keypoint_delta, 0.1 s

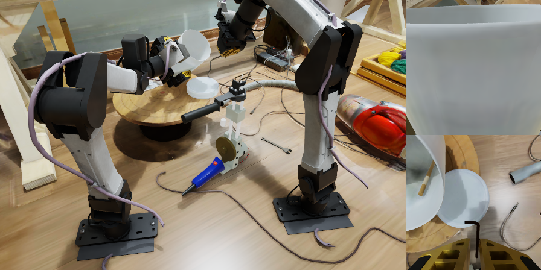R 69 320 738, -34 87 35, 89 17 43, 6. L -74 353 765, 64 10 76, 49 71 -51, 92. Camera 615, 0 67 74, 100 0 0

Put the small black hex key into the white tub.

R490471487483488505468483510 L500500500497497502502503497
